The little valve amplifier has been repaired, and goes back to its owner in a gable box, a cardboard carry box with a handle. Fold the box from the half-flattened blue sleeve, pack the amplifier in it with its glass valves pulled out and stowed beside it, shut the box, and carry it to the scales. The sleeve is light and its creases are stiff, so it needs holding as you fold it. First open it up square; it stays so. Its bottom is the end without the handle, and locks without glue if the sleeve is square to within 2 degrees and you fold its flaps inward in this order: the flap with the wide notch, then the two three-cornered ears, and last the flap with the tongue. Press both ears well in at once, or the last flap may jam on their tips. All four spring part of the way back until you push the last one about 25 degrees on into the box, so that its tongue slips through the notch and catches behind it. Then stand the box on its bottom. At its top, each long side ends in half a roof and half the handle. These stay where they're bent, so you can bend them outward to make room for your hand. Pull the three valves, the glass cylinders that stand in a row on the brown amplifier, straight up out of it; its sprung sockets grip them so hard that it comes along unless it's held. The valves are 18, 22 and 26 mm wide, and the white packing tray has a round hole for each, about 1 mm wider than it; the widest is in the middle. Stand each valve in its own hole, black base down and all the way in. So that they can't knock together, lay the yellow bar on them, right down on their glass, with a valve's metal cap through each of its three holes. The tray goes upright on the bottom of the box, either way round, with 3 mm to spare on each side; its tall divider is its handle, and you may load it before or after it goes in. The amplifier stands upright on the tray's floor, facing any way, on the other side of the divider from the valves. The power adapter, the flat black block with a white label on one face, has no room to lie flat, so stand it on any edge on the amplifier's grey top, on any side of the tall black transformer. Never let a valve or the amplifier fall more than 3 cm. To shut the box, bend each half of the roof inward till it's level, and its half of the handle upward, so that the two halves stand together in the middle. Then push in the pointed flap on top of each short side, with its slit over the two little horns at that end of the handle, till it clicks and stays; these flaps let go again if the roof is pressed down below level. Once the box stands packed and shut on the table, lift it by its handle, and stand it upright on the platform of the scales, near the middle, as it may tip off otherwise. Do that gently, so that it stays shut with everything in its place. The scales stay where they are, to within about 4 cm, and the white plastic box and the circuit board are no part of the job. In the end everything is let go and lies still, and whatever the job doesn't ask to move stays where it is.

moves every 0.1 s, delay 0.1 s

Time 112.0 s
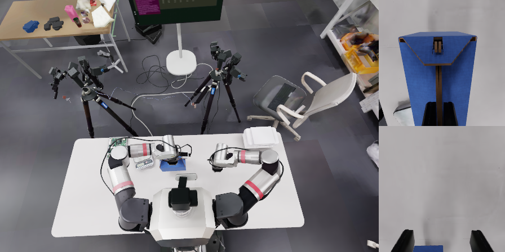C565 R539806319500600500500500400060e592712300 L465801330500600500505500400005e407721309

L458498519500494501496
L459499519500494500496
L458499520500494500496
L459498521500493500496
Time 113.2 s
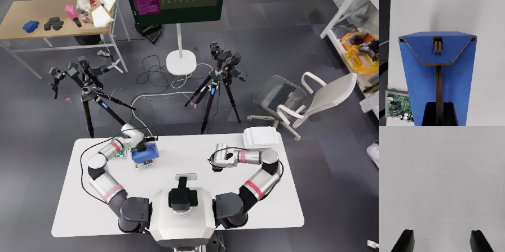C565 R539806319500600500500500400060e592712300 L411801351499600499529500404005e387715297

L473503514500497500496
L479504511500498499496
L480504510
L489502507
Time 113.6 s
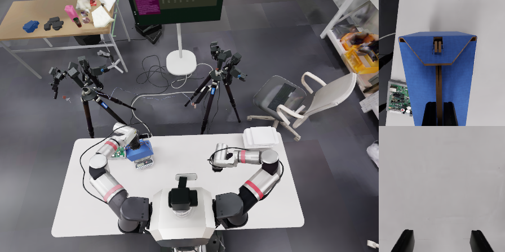C565 R539806319500600500500500400060e592712300 L400803355499600499533499406005e387717297

L498499504
L502498502
L501498502
L500498502
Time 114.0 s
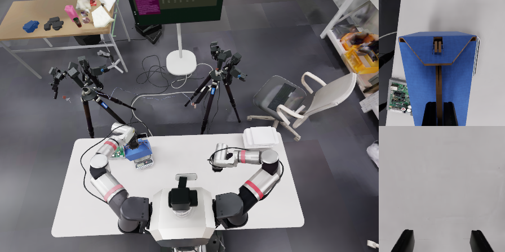C565 R539806319500600500500500400060e592712300 L398803356500600499533500406005e388718297

L500498501
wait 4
L502507500
L502514499
L501516498
